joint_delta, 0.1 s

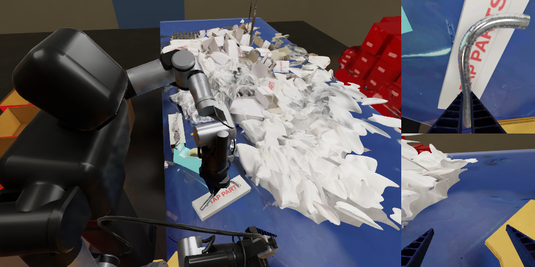R joints -10 -11 -3 -115 -18 44 -96, 535 -222 109, 95 15 -27, 15 -99 0, 103. L joints 77 174 88 -99 99 60 -33, 358 10 72, 5 -13 -99, 74 -66 13, 12. Camera 281 -384 778, 5 71 -70, 100 -6 1

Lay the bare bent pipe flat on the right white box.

L503504498505496497501488
